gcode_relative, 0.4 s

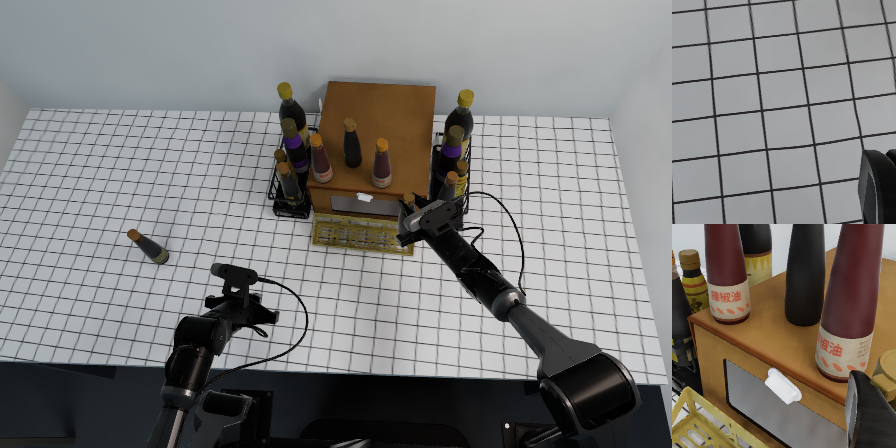R 431 -28 229, 79 57 -23, 58 -81 -2, 23. L 214 273 179, 52 -8 -85, -15 -99 0, 0. Camera -6 2 1029, 42 13 -90, 11 -99 -10

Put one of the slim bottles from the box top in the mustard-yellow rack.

T1 G91 G1 X-2.1 Y2.0 Z-31.7 A-0.4 B0.4 C-1.7 S0.0
